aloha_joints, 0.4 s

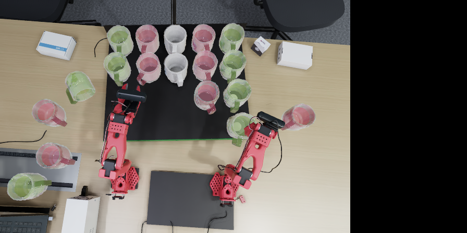R joints 23 -15 12 90 -118, 152 -263 101, 4 -1 -100, 80 60 2, 4. L joints 7 -16 10 38 92, 290 162 182, 84 -9 -53, -12 -99 -1, 35. Camera 2 0 919, 25 1 -97, 6 -100 0
[0.118, -0.277, 0.176, 0.656, 1.600, 0.30, 0.394, -0.265, 0.215, 1.576, -2.064, 0.04]

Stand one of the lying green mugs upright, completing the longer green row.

[0.111, -0.280, 0.176, 0.653, 1.594, 0.31, 0.386, -0.074, 0.098, 1.594, -2.072, 0.00]
